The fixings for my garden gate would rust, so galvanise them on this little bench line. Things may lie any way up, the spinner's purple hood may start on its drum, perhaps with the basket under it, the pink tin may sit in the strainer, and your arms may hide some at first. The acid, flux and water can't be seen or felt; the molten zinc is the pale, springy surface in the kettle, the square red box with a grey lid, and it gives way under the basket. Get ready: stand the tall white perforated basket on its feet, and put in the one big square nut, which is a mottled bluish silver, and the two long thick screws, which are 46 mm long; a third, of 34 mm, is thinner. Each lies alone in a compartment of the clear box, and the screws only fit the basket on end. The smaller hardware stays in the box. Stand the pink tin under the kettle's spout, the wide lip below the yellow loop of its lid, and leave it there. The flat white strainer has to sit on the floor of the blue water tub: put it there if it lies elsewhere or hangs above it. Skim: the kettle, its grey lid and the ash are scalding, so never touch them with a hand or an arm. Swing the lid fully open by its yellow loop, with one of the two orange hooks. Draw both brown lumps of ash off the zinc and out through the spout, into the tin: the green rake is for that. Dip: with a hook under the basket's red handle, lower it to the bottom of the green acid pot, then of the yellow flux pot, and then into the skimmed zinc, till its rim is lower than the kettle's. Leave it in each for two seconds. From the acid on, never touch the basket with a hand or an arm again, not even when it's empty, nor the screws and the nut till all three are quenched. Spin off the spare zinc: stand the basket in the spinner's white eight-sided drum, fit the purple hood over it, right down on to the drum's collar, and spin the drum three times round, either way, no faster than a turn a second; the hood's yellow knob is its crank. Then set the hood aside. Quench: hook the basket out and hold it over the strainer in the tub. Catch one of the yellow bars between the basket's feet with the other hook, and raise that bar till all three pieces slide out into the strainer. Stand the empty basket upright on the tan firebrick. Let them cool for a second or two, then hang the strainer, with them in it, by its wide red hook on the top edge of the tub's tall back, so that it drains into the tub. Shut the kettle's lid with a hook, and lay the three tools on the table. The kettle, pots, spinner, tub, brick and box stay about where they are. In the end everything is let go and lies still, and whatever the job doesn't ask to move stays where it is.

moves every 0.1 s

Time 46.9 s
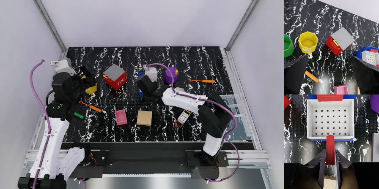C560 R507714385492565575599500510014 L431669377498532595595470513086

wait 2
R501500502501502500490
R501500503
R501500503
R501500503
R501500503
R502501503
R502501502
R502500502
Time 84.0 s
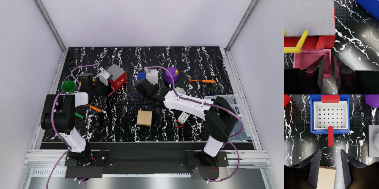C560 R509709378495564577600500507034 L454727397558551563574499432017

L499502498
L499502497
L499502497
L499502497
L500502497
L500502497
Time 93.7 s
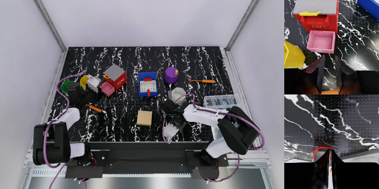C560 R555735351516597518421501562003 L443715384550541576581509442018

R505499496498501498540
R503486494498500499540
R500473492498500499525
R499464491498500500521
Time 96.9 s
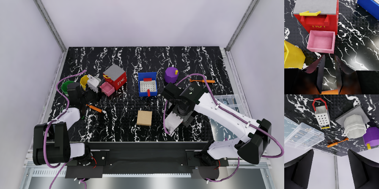C560 R552692348513597521422496562062 L443715384550541576581509442018

R501486498498501497500
R507503496496501495500
R507507496496501495500
R505507498497501496500
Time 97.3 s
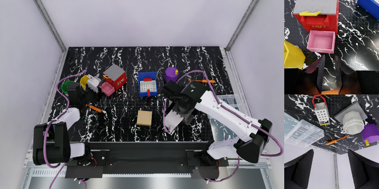C560 R552689347513597521422497562062 L443715384550541576581509442018

R504506499498501497500
R503506499498501497500
R503506499498500497500
R503506500498500497500
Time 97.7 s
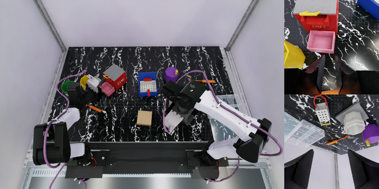C560 R552690347514597520422498563062 L443715384550541576581509442018

R503505500
R502503500
hold
hold
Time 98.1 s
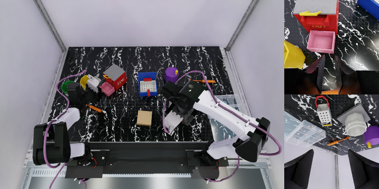C560 R552691347516597519422501563062 L443715384550541576581509442018

hold
R503511510505497500500
R505523519509493500500
R505526524512492501500
R504524531516491503500
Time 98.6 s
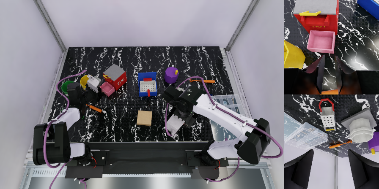C560 R556700348519596519420504560062 L443715384550541576581509442018

R501522536519489504500
R499517532516491503500
R503518527514492501500
R505517524513493500500
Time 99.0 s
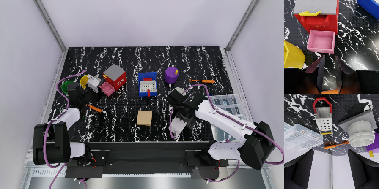C560 R559710352518594528416500554062 L443715384550541576581509442018

R508518520511495500500
R510514515509496499500
R507508514508497500500
R506505512508498500500
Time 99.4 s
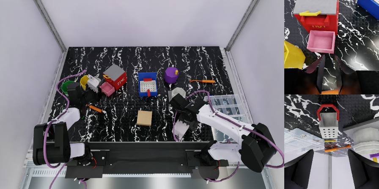C560 R564718353520593529415502552062 L443715384550541576581509442018

R506504510507498499500
R505502510507499499500
R504500510506499500500
R504499510506500500500
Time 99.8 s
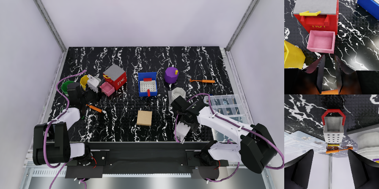C560 R566721353522593530414504551062 L443715384550541576581509442018

R504499509506499500500
R503498508506499500500
R500495509505499501500
R496492510505499502500
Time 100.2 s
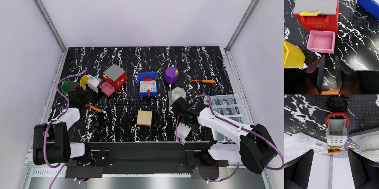C560 R567722352523593530414504551062 L443715384550541576581509442018

R495491510505499502500
R495491510505499502500
R495491510505499502500
R495491510505499502500
R495491510505499502500
R495491510505499502500
R495491510505499502500
R496491509505500501500
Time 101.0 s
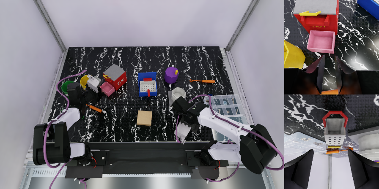C560 R567722353522592531414503551062 L443715384550541576581509442018

R497492507504500501500
R499494505
R500497502
R500500500
